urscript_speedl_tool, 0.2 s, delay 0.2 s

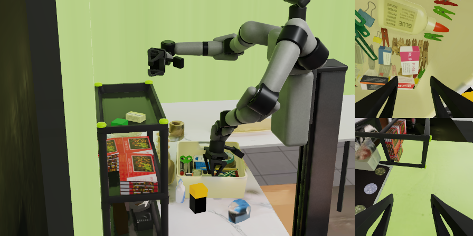R -103 573 2069, -26 11 -96, 2 -99 -12, 58. L 132 926 1848, -14 98 -13, 26 -9 -96, 49. Camera 1003, 0 35 94, 100 0 0

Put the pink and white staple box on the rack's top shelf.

speedl(in_tool([0.000, 0.000, 0.000, 0.00, 0.00, 0.00]), a=5) # right
rq_move(88) # right
speedl(in_tool([0.004, -0.004, 0.044, -0.01, 0.00, 0.00]), a=5) # left
rq_move(113) # left
